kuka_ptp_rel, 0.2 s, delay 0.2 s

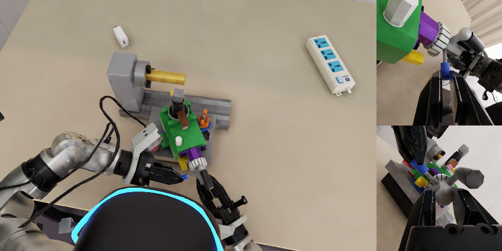R joints -1 -34 36 -2 -29 -32 -18, 239 -15 96, 67 71 21, 41 -59 69, 20. L joints -34 56 -23 -16 -99 59 -11, 229 39 102, 15 -88 -45, -57 -45 69, 10. Camera 46 -38 710, 44 13 -89, 28 -96 0

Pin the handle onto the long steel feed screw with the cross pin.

R: PTP_REL {A1 -0.02, A2 0.15, A3 0.07, A4 -0.06, A5 -0.10, A6 0.18, A7 0.03}
R: GRIP(0.2)
L: PTP_REL {A1 0.01, A2 -0.11, A3 0.04, A4 0.01, A5 0.02, A6 0.03, A7 0.08}
L: GRIP(0.0)
